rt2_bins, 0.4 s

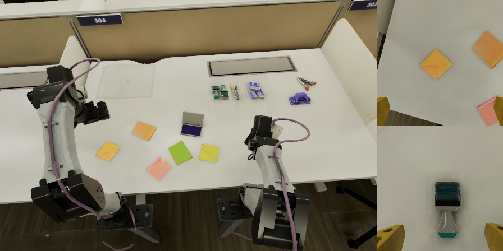R 217 -332 81, 40 -39 -83, -70 -71 0, 73. L 275 305 263, 35 11 -93, 28 -96 -1, 93. Camera -166 -19 870, 54 -2 -84, -7 -100 -2

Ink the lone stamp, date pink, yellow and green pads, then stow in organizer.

0 129 128 128 128 128 127 61 129 139 134 128 124 135 1
